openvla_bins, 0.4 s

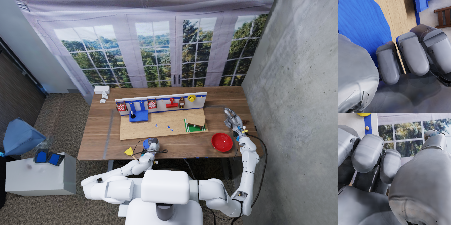R 397 -8 1280, -79 -60 12, -29 21 -93, 59, tips -63 -123 245, -60 -193 245, -21 -128 155, -1 -126 152, 16 -134 143. L -165 254 1446, -70 -15 70, 57 -71 42, 83, tips -84 126 216, -86 226 214, -33 154 119, -11 157 116, 4 170 108. Camera 1381, 0 -55 -83

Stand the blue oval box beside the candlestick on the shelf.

128 128 128 128 128 128 162 128 128 128 128 128 128 128 128 128 128 128 128 128 128 128 128 114 105 128 128 128 112 128 128 128 128 128 128 128 128 128 128 128 128 128 128 128
